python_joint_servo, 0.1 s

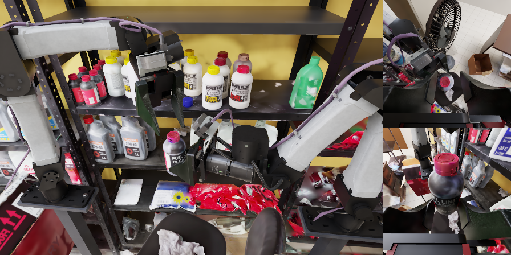R joints 91 94 32 58 18 1, 43 41 35, 29 95 -7, 96 -29 0, 52. L joints -61 94 94 -75 67 77, 28 52 163, -76 -53 -38, -56 83 -3, 54. Camera -381 -48 460, 80 10 -59, 12 -99 -1
right.servo_j([1.592, 1.644, 0.561, 1.015, 0.321, 0.023])
right.gripper.move(0.052)
left.servo_j([-1.069, 1.649, 1.634, -1.315, 1.172, 1.341])
left.gripper.move(0.054)

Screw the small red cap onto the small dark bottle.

right.servo_j([1.526, 1.572, 0.515, 0.998, 0.274, 0.019])
right.gripper.move(0.011)
left.servo_j([-1.014, 1.562, 1.571, -1.251, 1.159, 1.257])
left.gripper.move(0.081)
